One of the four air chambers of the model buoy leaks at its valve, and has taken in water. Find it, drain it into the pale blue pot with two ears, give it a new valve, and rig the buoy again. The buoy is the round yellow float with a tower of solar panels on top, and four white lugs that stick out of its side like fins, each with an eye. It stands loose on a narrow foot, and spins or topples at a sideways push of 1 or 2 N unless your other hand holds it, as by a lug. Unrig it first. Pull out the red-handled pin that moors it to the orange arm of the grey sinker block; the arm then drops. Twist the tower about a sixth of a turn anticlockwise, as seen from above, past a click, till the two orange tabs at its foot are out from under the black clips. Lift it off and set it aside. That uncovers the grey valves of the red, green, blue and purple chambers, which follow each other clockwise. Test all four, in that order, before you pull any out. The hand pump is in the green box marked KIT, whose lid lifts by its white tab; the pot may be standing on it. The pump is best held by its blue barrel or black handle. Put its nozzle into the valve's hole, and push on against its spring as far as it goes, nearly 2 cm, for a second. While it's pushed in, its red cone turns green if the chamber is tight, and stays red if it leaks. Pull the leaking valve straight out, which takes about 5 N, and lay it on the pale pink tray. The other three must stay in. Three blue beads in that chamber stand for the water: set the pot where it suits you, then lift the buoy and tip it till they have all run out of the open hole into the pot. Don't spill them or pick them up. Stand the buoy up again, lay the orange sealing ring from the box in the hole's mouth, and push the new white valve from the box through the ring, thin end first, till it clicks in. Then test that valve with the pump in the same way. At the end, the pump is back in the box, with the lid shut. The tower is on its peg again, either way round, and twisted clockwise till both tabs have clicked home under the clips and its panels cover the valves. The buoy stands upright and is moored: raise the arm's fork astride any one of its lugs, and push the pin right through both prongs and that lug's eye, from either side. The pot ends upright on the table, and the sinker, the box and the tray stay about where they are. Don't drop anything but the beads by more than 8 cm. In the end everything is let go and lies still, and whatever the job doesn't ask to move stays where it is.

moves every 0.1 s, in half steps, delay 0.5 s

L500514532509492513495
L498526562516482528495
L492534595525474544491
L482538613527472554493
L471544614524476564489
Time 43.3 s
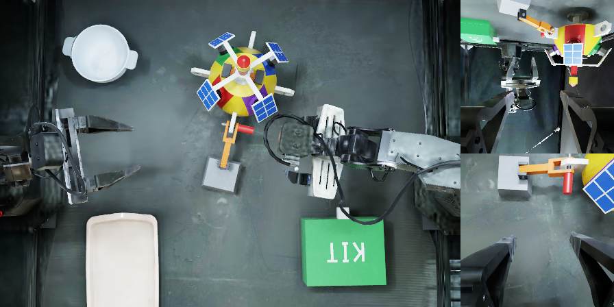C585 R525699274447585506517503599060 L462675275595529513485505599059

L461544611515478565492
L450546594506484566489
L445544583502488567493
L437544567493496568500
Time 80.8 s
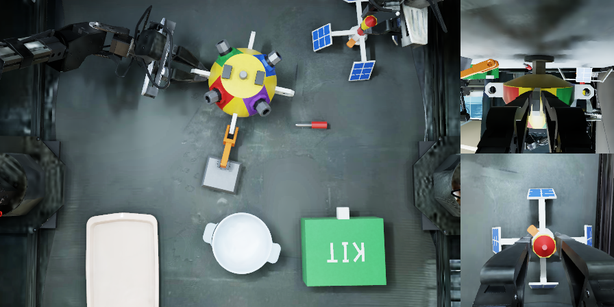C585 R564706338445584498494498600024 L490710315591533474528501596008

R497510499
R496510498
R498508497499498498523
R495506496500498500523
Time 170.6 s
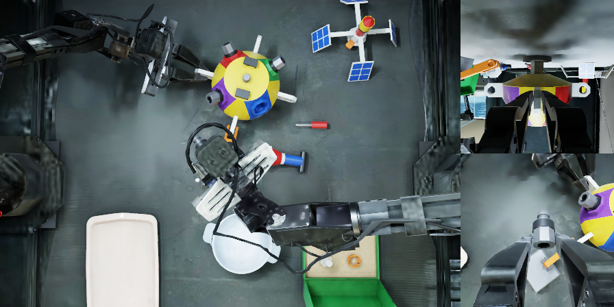C585 R487690274448567553573503568023 L491710315590533471530501595008

R412550374512460514490
R421550372511460512490
R436560370510460510490
R446562370508462512490
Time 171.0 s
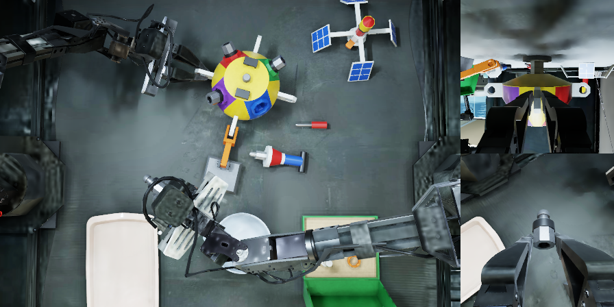C585 R465695257430556545556504583023 L491710315590533471530501595008

R462564398506470508490
R473566421504478507490
R485556460502488503490
R491550487
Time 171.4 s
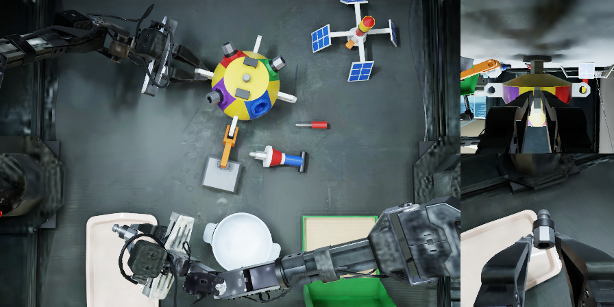C585 R448705232416547528532500595023 L491710315590533471530501595008

R496530501
R497516502
R496514505
R497514502
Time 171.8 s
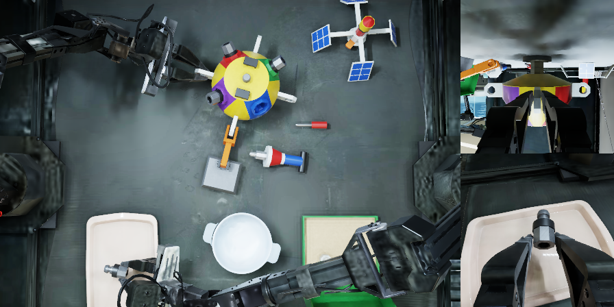C585 R443718216411543516517499599023 L491710315590533471530501595008

R496516505
R496510505
R496504508
R497502502
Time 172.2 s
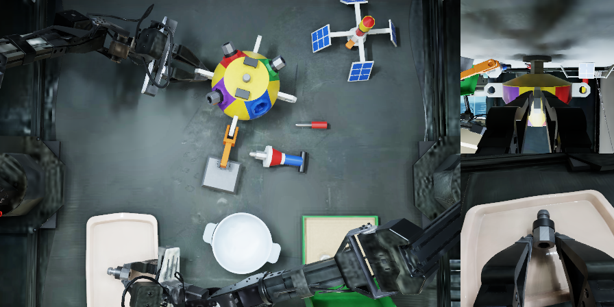C585 R443722215411543515516498599023 L491710315590533471530501595008

R496500505
R498500504
R496496505498502501520
R496496505498502501520
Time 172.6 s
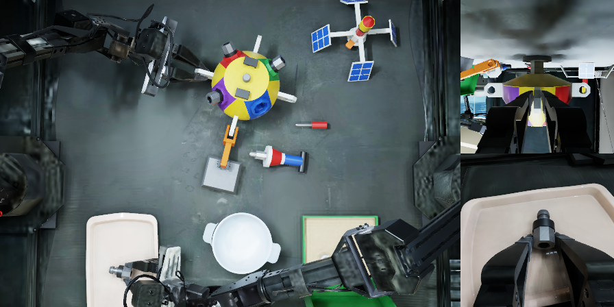C585 R443725215411543515516498599023 L491710315590533471530501595008

R496496505498502501517
R498498504
R498498504
R498500504
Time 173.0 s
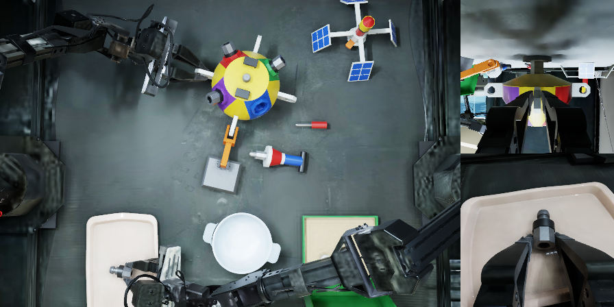C585 R443726215411543515516498599024 L491710315590533471530501595008

R498500504
R501502504
R501502504
R501502504
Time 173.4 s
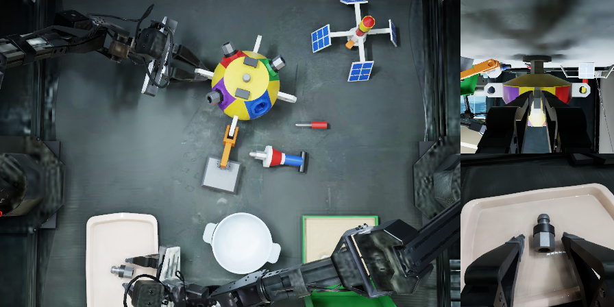C585 R442725215411543515516499599041 L491710315590533471530501595008

R499500506
hold
hold
hold
hold
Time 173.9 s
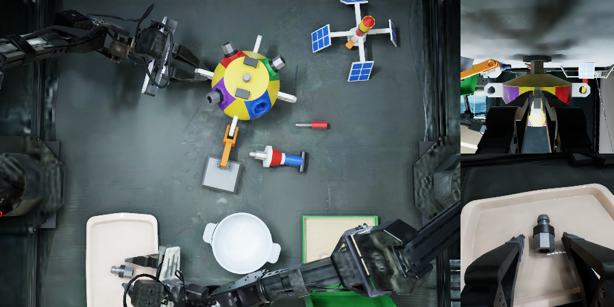C585 R442725215411543515516499599041 L491710315590533471530501595008

hold
hold
hold
hold
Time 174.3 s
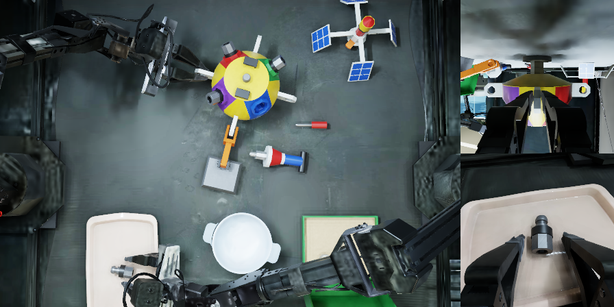C585 R442725216411543515517499599041 L491710315590533471530501595008

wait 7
R511492495
R520482494
R537460490
R548438485
R565424500499494496500
R578420519502490489500
R599422546499486481500
R611428572497484478500
R624440580494484477500
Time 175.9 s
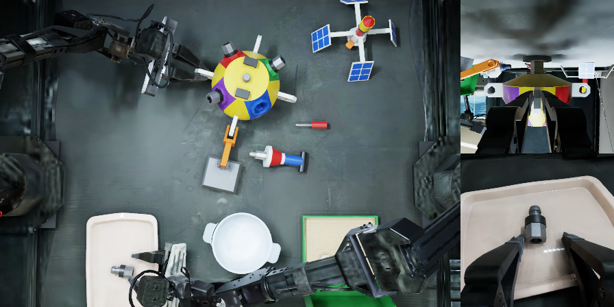C585 R447725217412544517518498598041 L491710315590533471530501595008

R632450577494484480500
R641464566493484483500
R642472563490486485500
R642484568489490488496
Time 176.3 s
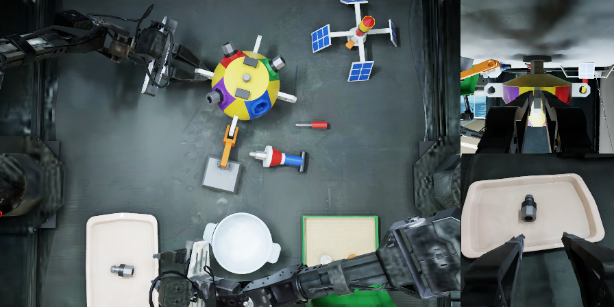C585 R461715220415552511510496599041 L491710315590533471530501595008

R644494569486492490500
R643504572487496495495
R644510569488496496500
R642516568487502502500
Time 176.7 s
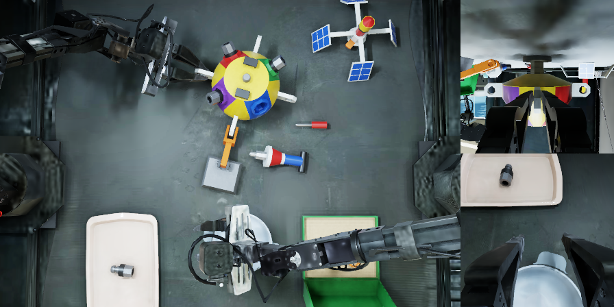C585 R484706234422562501499497600041 L491710315590533471530501595008

R642522571486506505500
R639530570483518511500
R637532571485522517500
R589526589490528528495
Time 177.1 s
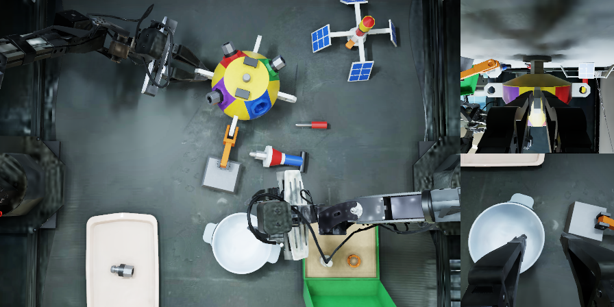C585 R512704248425566493494504600036 L491710315590533471530501595008

R540512606494534538495
R493506628503536537500
R467506641510536532500
R464516633513532523500
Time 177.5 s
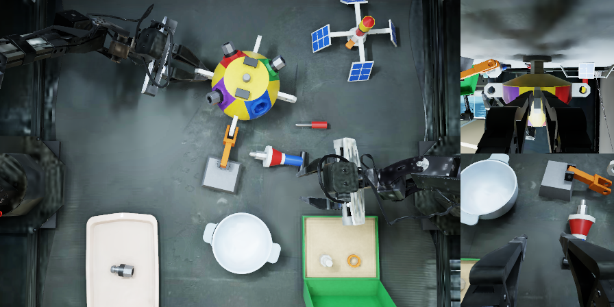C585 R536707261420559494499509600036 L491710315590533471530501595008

R465520623514530517500
R476524593511522509500
R485526568508516504500
R494518541504510502500
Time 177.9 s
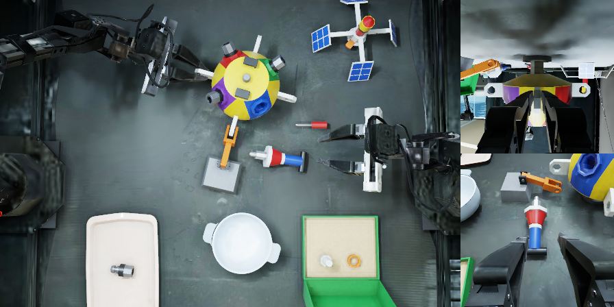C585 R539706279410542508512507599031 L491710315590533471530501595008

R499516520
R498510508
R501512504
R501512504
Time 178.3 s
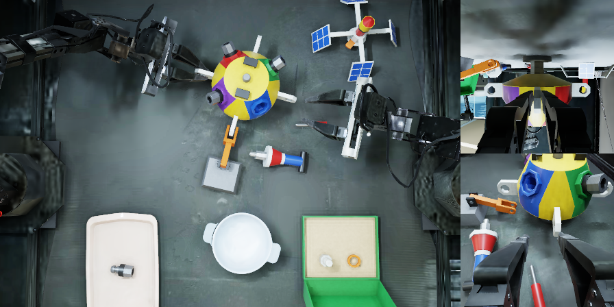C585 R533708299408531525526499597031 L491710315590533471530501595008

R499512503
R501506504
R503506501
hold
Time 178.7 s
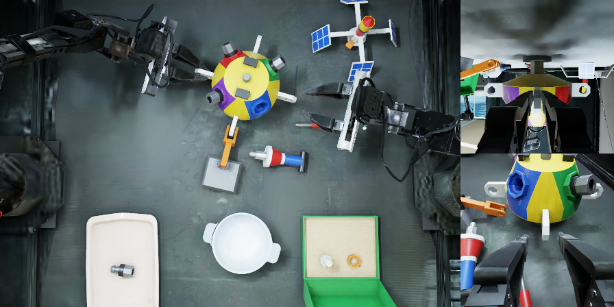C585 R533708301408530527528498596031 L491710315590533471530501595008

hold
hold
hold
R487504506499502503500
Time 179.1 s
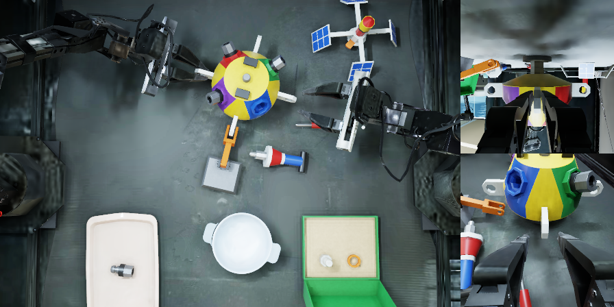C585 R533709302409531527528499596031 L491710315590533471530501595008

R472512512
R462514511499502503500
R460512505
R465508502
R469506501
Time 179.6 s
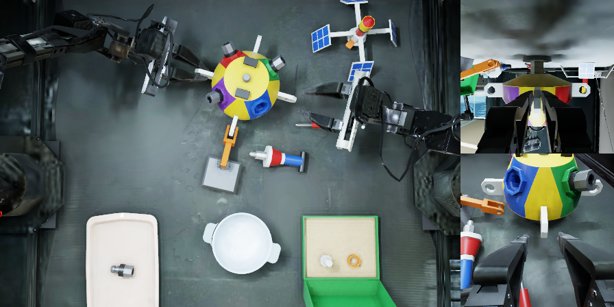C585 R533710302409531528529499596031 L491710315590533471530501595008

R477502498
R483502497501498502495
R488500496501498502485
R491500494500498500487
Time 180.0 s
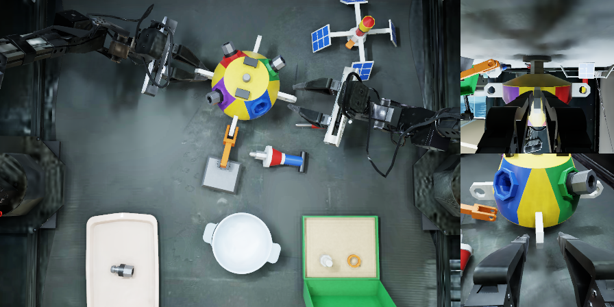C585 R527712305409530530531500595031 L491710315590533471530501595008

R494498492500498500493
R496498493
R496498493
R496498493
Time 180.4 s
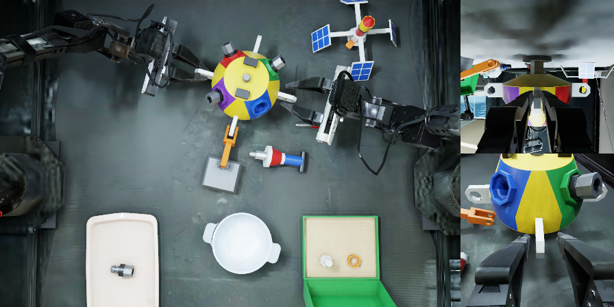C585 R525713306409529530531500595026 L491710315590533471530501595008

R498498494500498500484
R499498496500498500484
R501498502500500500493
R501498497500498500493
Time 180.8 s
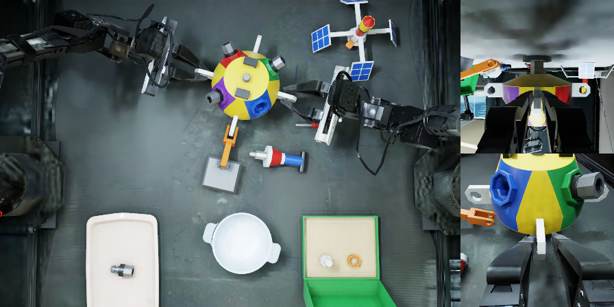C585 R525713306409529530531500595016 L491710315590533471530501595008

R502498499500500500493
hold
R500468500 L500470500
R502442499 L500442500
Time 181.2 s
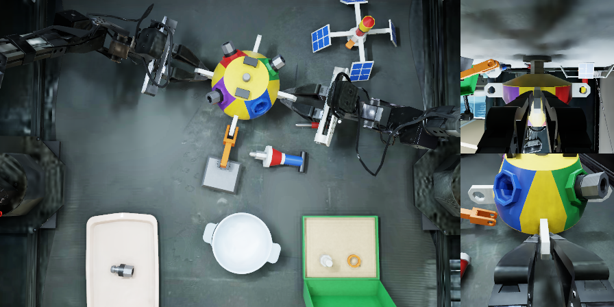C585 R524713305409529529530500595008 L491710315590533471530501595008

R501406497 L499408498
R499390496504500502493 L498390494
R487414453516498499493 L486412454515500497493
R474444416527498496493 L472440413525498495493
R465476384528498495493 L465470381530498494493
R466492375528500495493 L462486369530496494493
R467502373527500494493 L464496368528496495493
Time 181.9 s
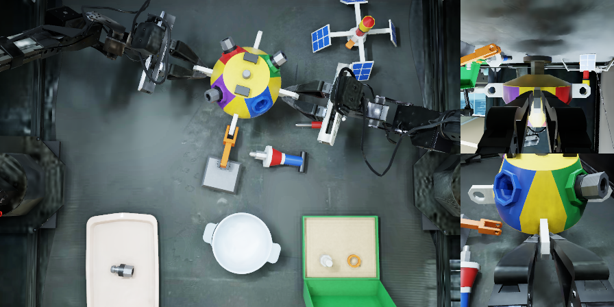C585 R524703304409530529530500595008 L491701314590533471530502595008

R468506374525500495493 L462502369527496494493
R464512379527502494493 L461508372527494494493
R464516379527502494493 L460510373527494494493
R468516391524502496493 L463514388524494496493
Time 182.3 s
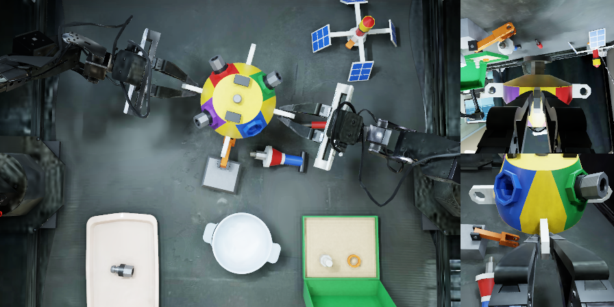C585 R520693291409527532529483594008 L486690300591534476530485594008

R474520404521502495493 L467516401519496497493
R483524439513502498493 L477522438511496498493
R489528466506504498493 L485530464
R497524488 L493524490
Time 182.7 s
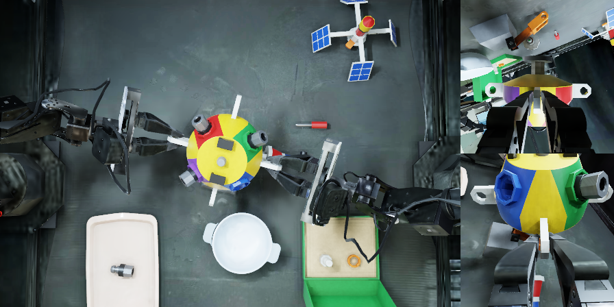C585 R514693268409524535525464590008 L480690276593534485528464589008

R499514496 L497516495
R502508499 L498510497
R501506497 L497512499
R501506497 L496510498
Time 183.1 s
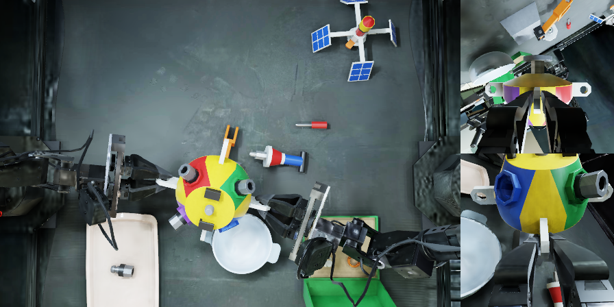C585 R509696252410521538524453585008 L475692259594532490526452584008

R502506499 L499510498
R501506497 L499508498
R501502497 L499506498
L498506497
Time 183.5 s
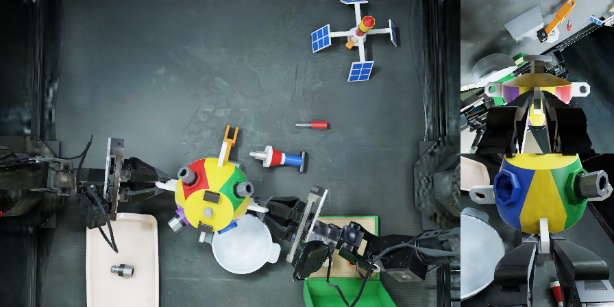C585 R509697252410521538525452584008 L475692259594532490525452584008

L499504498
R501502497 L497506499
L498506497
L499504498
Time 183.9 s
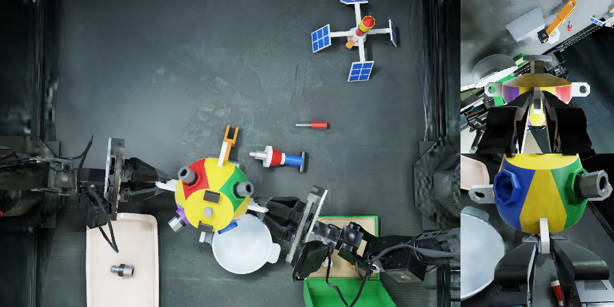C585 R509697252410521539525452584008 L475693259594532490525452584008

L498506497
hold
R502494496513500498493 L501494497513500501493
R504490492527500496493 L499486496526502499493
R505480487540502495493 L503476493539502498493
R506478484547504495493 L504470492548504496493
R508478483552504494493 L504470488548504496493
R508480483550504495493 L504470488550504495493
R505482482551506497493 L505472487550504495493
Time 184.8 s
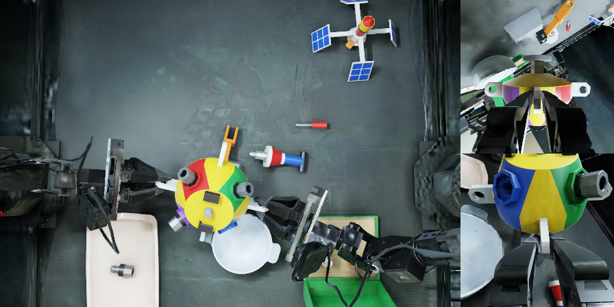C585 R509696252411519541525446580008 L475692259594533493525446580008

R507484481551506497493 L505474487550504495493
R508486483545506496493 L505476489543504495493
R507488486539504498493 L504480488537504494493
R504492488528502498493 L503484491527504496493
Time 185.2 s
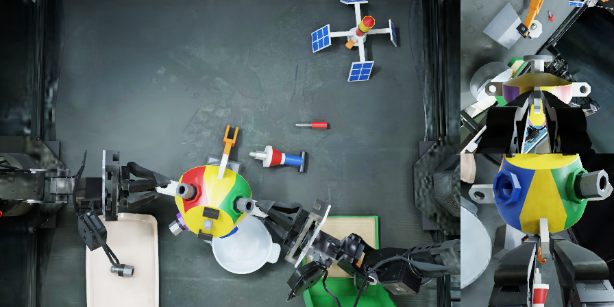C585 R510692250413509548524423558008 L475687256595530500525422558008

R505494489519502499493 L503488491519504497493
R504496492510502500493 L504492495511502498493
R506498494 L504494495
R506496494 L504496495
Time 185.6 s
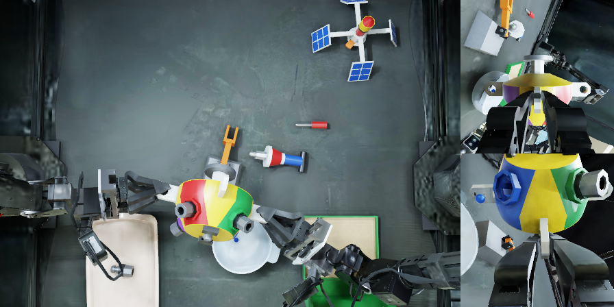C585 R510689248414496552523408532008 L476684253596527505524408531008

R505496497 L504494495
R505496497 L503496498
R504498495 L503496498
R504498499483498504493 L503502501481500501493
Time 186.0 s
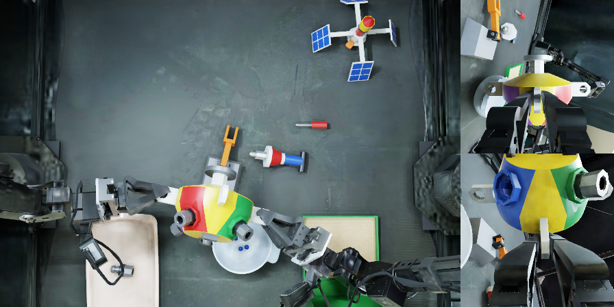C585 R510689247415493552523406524008 L476683252596526506524406523008

R503502501467494505493 L501506504465498502493
R501506509448492506493 L500516510447494504493
R499504513438492508493 L497520514440494504493
R500510514435492508493 L497524517436494505493
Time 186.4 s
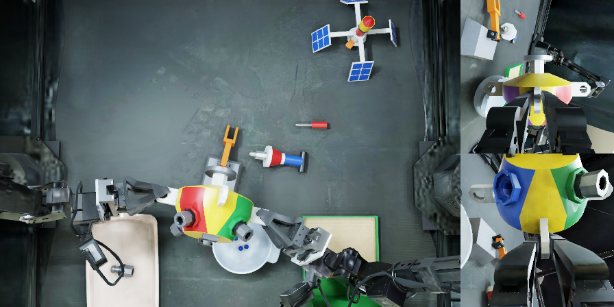C585 R510689247415492552523406524008 L476683252596526506524406523008

R498514516433492509493 L497528517436494505493
R500516514441492506493 L496534515444494506493
R501518512448494506493 L496534512451496506493
R500514507462496504493 L498526508465498505493
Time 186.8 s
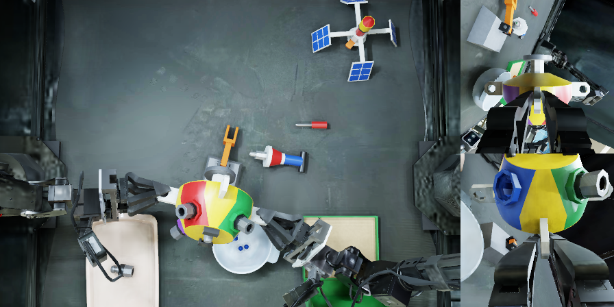C585 R510691247414501550525414545008 L476685253596529502525415545008

R501508504473496504493 L497522507476498504493
R501502504487496502493 L498512504487498502493
R502496503493498500493 L499508503
R503494501 L501506504
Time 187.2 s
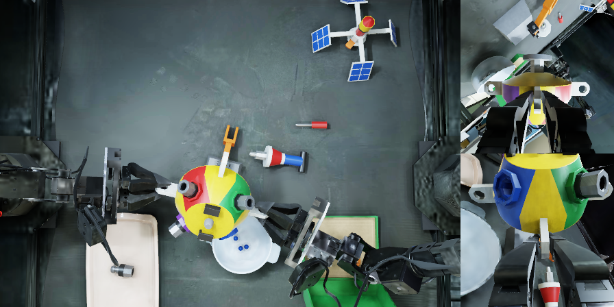C585 R509696250411517542526443578008 L475691257594532493525443578008

R503494501 L499504503
R501494502
R501492502 L499502503
R504494502 L499502506
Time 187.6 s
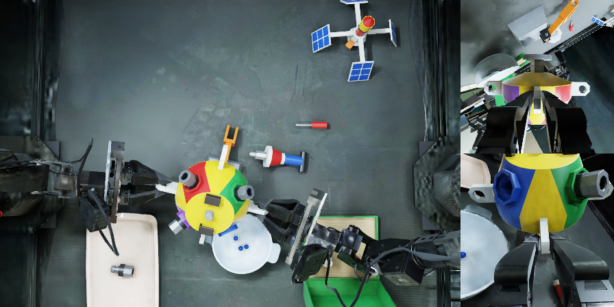C585 R509698251411521539526452584008 L475693258594533490525452584008

R503494501 L501502504
R501494502
R504494502 L501502504
R501494502 L501502504
R501492502
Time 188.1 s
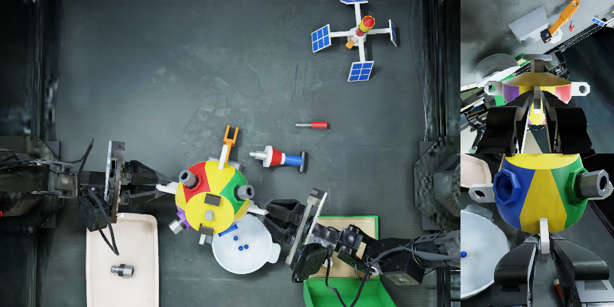C585 R509698251411522539525453584008 L475693258594533490525453584008

R501494502 L499502503
R508482523497498502493 L505490525497500502493
R513466544491498504493 L511476545489500502493
R522466582479500505493 L518478587483498504493
R527474607475500505493 L526482613478498503493
R530480622473500506493 L529492628476500504493
R531484624473498506493 L529494632475500505493
R531484624473498506493 L530496630475502505493
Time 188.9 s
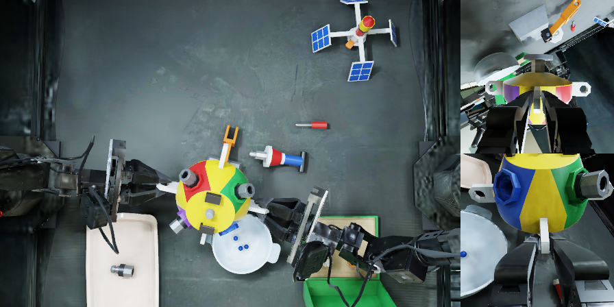C585 R510697252410523538525454585008 L475693259594533489526455586008

R530486622475496505493 L530496630476500504493
R529490625476496504493 L530502630476500504493
R530494627476496504493 L531506628476500504493
R525516611481496503493 L527526615478500503493
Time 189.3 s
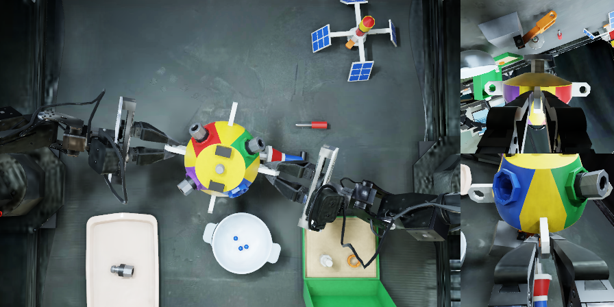C585 R514694271410526534526470592008 L480690278593533485525471592008

R518536599487496502493 L521544599482500502493
R507556560494498502493 L512562560491500501493
R500564532 L505566533
R497556514 L500556514
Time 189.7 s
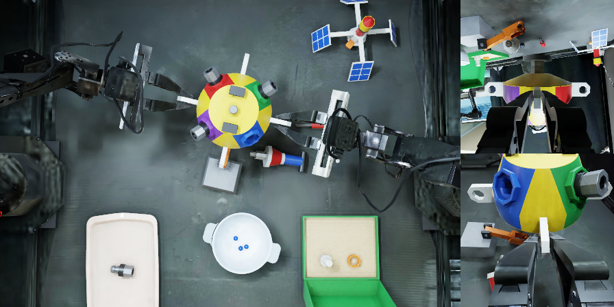C585 R520695292409530528526490596008 L485691300592532479526490596008

R495538511 L502538511
R497526507 L501522509
R498518508 L503516508
R497514507 L501512509
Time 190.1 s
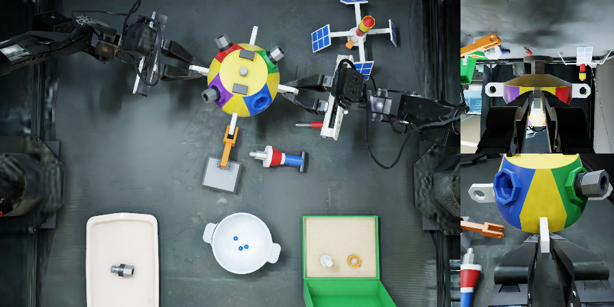C585 R523704306409533523525499597008 L489702314592531475526501596008

R500512507 L504510507
R500506507 L503506505
R498502508 L503500508
R497500507 L502498506
